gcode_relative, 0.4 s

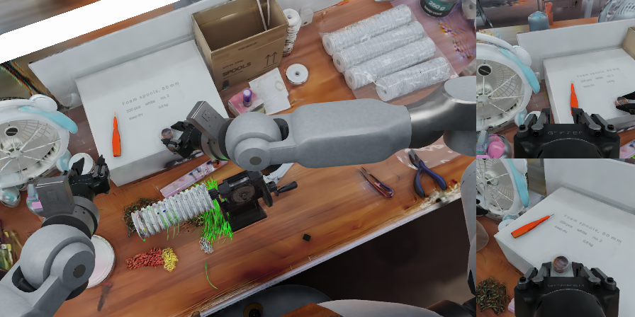R 534 44 124, 58 41 -71, 58 -82 0, 35. L 514 203 189, 74 -19 -65, -25 -97 0, 35. Camera 118 60 1018, 32 -14 -94, -40 -92 0

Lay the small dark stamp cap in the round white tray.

T1 G91 G1 X-7.0 Y-8.1 Z33.8 A-0.2 B-0.3 C0.1 S36.0
T2 G91 G1 X0.0 Y0.0 Z0.0 A0.0 B0.0 C0.0 S36.3
